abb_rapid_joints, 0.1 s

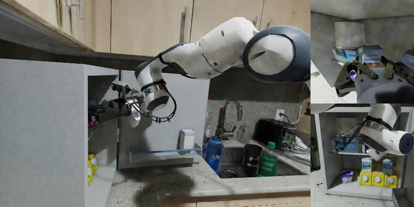R joints 16 27 -20 -97 97 104 59, 729 223 328, 30 94 -18, 95 -30 0, 84. Camera 164 495 489, 63 -76 -17, -76 -65 6
MoveAbsJ [16.3,26.8,-19.8,-96.7,97.0,104.3,59.3], vmax, fine, tool0;
g_MoveTo 84.3;

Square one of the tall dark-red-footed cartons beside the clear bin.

MoveAbsJ [16.7,27.2,-19.8,-96.6,97.6,105.3,58.7], vmax, fine, tool0;
g_MoveTo 43.8;
